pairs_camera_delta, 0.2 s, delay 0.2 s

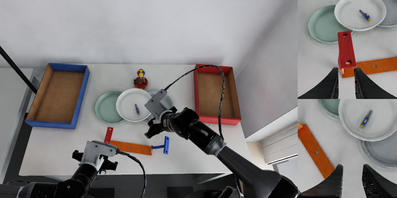R 18 91 711, -38 17 91, 68 -62 39, 27. L -164 177 671, 12 -30 95, 96 27 -3, 22. Camera 850, 3 -48 -87

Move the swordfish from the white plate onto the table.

R: position x=-26 y=-29 z=+24 rotation rx=+1.3 ry=+6.6 rz=+13.9 grip=+1 | L: position x=-17 y=-17 z=-11 rotation rx=-0.2 ry=-7.5 rz=+14.3 grip=-1
